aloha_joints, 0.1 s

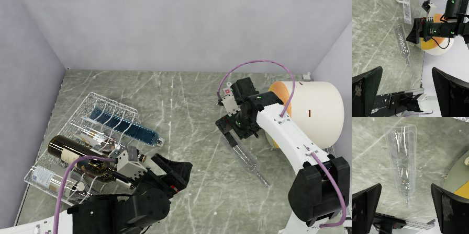R joints 19 110 93 -62 0 -16, 360 -190 117, 20 7 -98, 57 -82 6, 86. L joints -76 60 58 -33 -47 -88, 179 29 281, 85 -34 -40, 14 -59 80, 86. Camera -14 12 900, 50 3 -87, 4 -100 -2
[-1.332, 1.051, 1.007, -0.577, -0.825, -1.533, 0.99, 0.335, 1.917, 1.628, -1.076, -0.001, -0.284, 0.99]

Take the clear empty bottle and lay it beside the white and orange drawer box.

[-1.332, 1.051, 1.007, -0.577, -0.825, -1.533, 1.00, 0.335, 1.920, 1.622, -1.075, 0.003, -0.280, 1.00]
